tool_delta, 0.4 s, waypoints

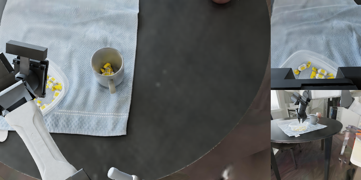R -261 937 386, 13 69 71, 97 4 -22, 26. Camera 1003, 0 93 36, 100 0 0

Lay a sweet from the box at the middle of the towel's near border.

R461498529499494494501
